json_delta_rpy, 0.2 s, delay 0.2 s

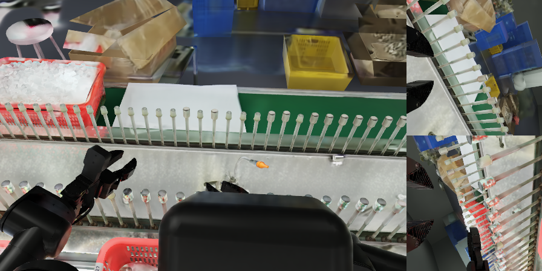R 381 24 390, 72 60 -36, -43 78 45, 44. L 525 292 301, 87 -28 -41, -40 -88 -24, 35. Camera -48 37 1063, 67 3 -75, 5 -100 0

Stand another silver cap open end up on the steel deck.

{"right": {"position": {"x": 0.1, "y": 0.3, "z": -0.2}, "rotation": {"roll": -1.0, "pitch": -0.6, "yaw": 0.7}}, "left": {"position": {"x": -25.1, "y": -4.4, "z": -2.1}, "rotation": {"roll": -4.7, "pitch": -4.7, "yaw": 4.8}, "grip": 0.34}}
